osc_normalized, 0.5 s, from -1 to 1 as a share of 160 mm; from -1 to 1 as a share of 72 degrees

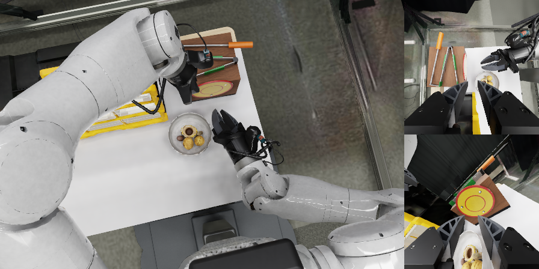R 374 -66 124, 94 22 -25, -2 -72 -70, 30. L 434 -10 262, -1 -29 -96, -100 3 0, 30. Camera 155 31 1025, 19 -4 -98, -21 -98 0

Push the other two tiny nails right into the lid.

[0.028, 0.018, 0.003, -0.005, -0.007, -0.006, 0.39, -0.002, 0.003, -0.001, 0.000, 0.000, 0.000, 0.24]
